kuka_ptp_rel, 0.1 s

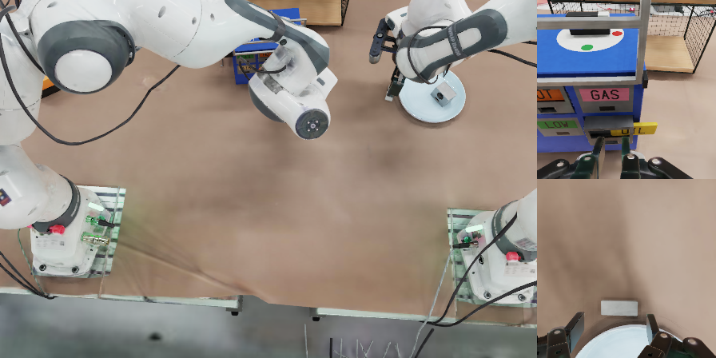R joints 27 12 3 -142 -3 153 -41, 406 -286 49, 0 -1 -100, 96 -27 0, 65. L joints -46 36 -22 -109 83 122 -133, 399 -7 78, 75 12 -65, 15 -99 0, 17. Camera -250 19 1061, 34 2 -94, 6 -100 0

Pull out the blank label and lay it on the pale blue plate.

R: PTP_REL {A1 -0.02, A2 0.87, A3 -0.02, A4 0.12, A5 -0.21, A6 0.74, A7 0.15}
R: GRIP(66.0)
L: PTP_REL {A1 0.17, A2 -0.07, A3 -0.18, A4 0.44, A5 -0.47, A6 -0.04, A7 0.64}
L: GRIP(58.8)
